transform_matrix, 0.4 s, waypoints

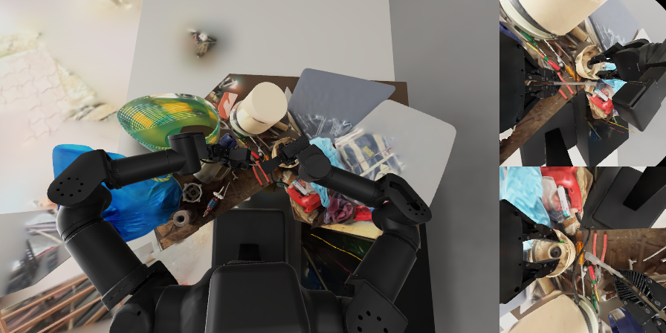R 444 -134 143, 9 -4 -100, 81 58 5, 44. L 392 20 162, -5 -59 -81, -100 8 0, 8. Camera 263 11 967, 15 1 -99, 5 -100 0
right matrix: -0.575 0.814 0.085 0.444 0.815 0.579 -0.035 -0.134 -0.078 0.049 -0.996 0.143; gripper: 0.044
left matrix: -0.069 -0.996 -0.047 0.392 -0.806 0.084 -0.586 0.020 0.588 -0.002 -0.809 0.162; gripper: 0.008

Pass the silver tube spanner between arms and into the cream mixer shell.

right matrix: -0.430 0.857 0.285 0.401 0.902 0.417 0.107 -0.069 -0.027 0.304 -0.952 0.192
left matrix: -0.070 -0.996 -0.048 0.392 -0.805 0.085 -0.587 0.020 0.589 -0.003 -0.808 0.162; gripper: 0.000
